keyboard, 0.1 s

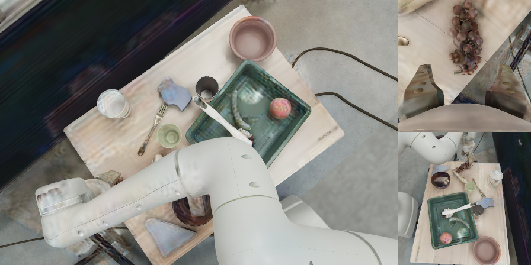R -285 793 -108, 0 100 0, -33 0 -94, 93. Camera 888, -1 100 9, 100 1 0

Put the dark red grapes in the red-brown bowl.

> f2 x1
